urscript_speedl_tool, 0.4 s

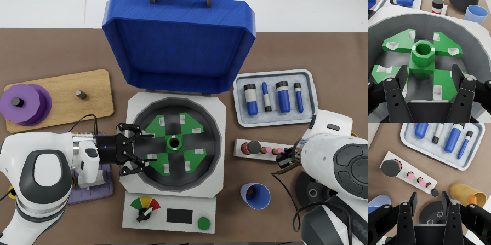R 316 636 32, 22 97 14, 86 -26 44, 46. L -78 686 33, 84 54 6, 13 -11 -99, 67. Camera 851, 2 99 16, 100 -2 0

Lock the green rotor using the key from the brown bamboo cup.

speedl(in_tool([-0.076, 0.113, 0.043, -0.11, 0.01, -0.15]), a=5) # right
rq_move(122) # right
speedl(in_tool([-0.002, -0.003, 0.035, -0.01, 0.08, 0.12]), a=5) # left
rq_move(60) # left
